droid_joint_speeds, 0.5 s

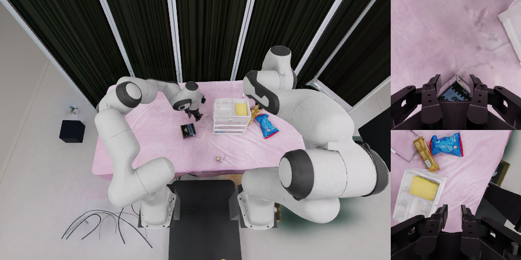R joints 3 -24 -3 -148 -3 122 27, 393 -254 448, -2 -2 -100, -94 -34 2, 22. L joints 31 63 -46 -112 73 138 -74, 530 77 88, -1 0 -100, -53 -85 1, 44. Camera -193 35 1323, 45 2 -89, 1 -100 -2

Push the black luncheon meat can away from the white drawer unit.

[0.10, 0.35, -0.09, 0.19, 0.00, 0.19, -0.57, 0.80, -0.09, 0.17, 0.16, 0.10, 0.17, 0.12, -0.09, 0.49]
